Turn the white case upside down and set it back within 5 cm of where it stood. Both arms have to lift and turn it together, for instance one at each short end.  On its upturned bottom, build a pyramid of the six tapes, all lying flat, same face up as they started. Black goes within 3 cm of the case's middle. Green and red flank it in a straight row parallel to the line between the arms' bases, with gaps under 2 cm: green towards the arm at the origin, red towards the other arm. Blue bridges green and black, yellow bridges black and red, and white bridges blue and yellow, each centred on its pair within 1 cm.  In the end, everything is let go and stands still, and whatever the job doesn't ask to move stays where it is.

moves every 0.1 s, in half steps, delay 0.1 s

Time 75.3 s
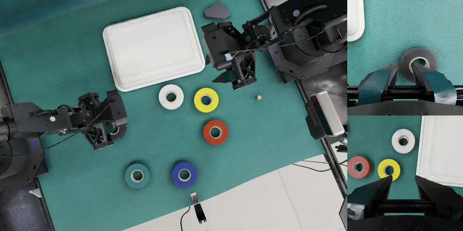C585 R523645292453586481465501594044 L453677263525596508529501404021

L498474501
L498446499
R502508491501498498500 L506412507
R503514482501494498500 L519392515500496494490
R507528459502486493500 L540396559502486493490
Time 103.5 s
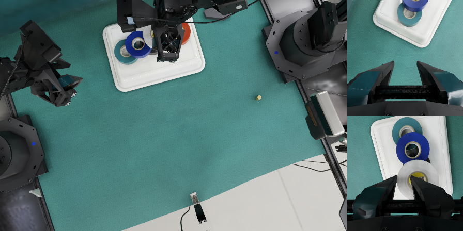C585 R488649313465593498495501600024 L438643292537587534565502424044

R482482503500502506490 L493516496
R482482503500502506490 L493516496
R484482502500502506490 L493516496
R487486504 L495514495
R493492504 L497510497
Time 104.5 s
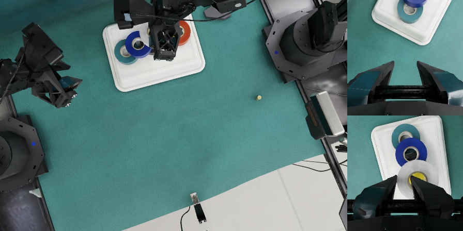C585 R486647313462593498496501600024 L437645291536588533565502424044

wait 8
R495518504
R489536505
R489552505
R493556504
R501544502
R506532500
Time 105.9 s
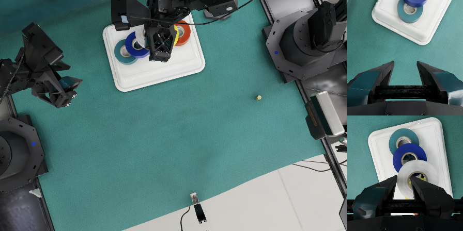C585 R482652314460591498497501600024 L437645291536588533565502424044

R512522497500498494490
R512520499500498494490
R512518499
R512518499
R510514497499498496521
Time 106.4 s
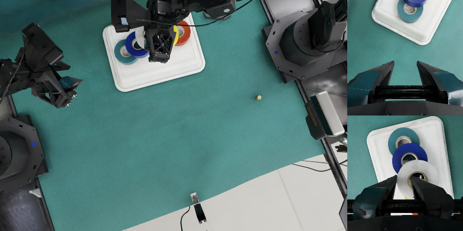C585 R483654314461592498496501600024 L437645291536588533565502424044

R508510498499498498521
R504506501500500500518
hold
hold
hold
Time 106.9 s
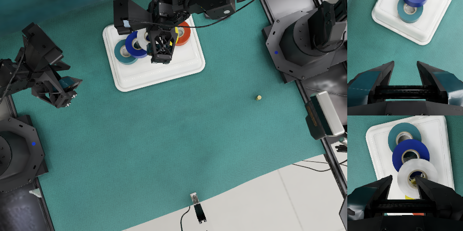C585 R484655314462592497496501600044 L437645291536588533565502424044

hold
R498470501501500502500
R498442501500500506500
R500406500500500506500
R498378499501500510500
R542380501499500511500
R585390501499500511500
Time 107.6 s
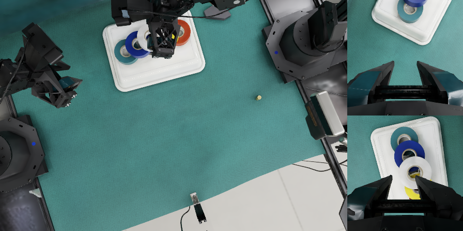C585 R486643314461592498495501600044 L437645291536588533565502424044

R608432501499500511500
R611478502500500506500
R582508502
R552514500
R525512499
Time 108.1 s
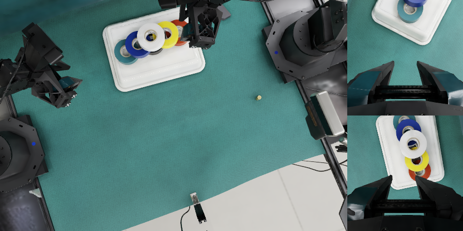C585 R506634315456590497495501600044 L437645291536588533565502424044

R508506500
R501502498
hold
hold
hold
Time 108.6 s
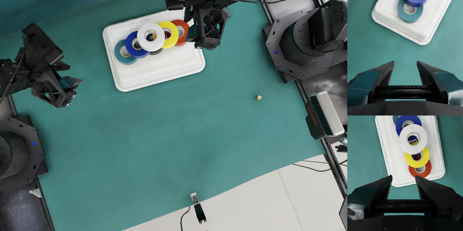C585 R507635315456590497495501600044 L437645291536588533565502424044

hold
hold
hold
hold
hold
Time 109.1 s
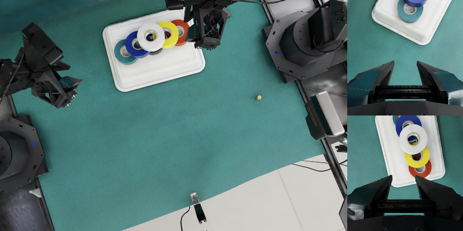C585 R507635315456590497496501600044 L437645291536588533565502424044

hold
hold
hold
hold
hold
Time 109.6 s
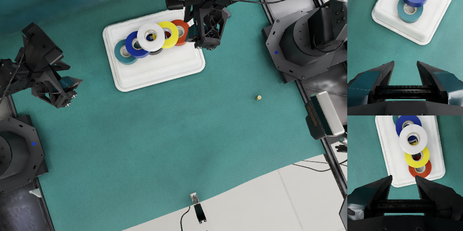C585 R507635315456590497496501600044 L437645291536588533565502424044

done
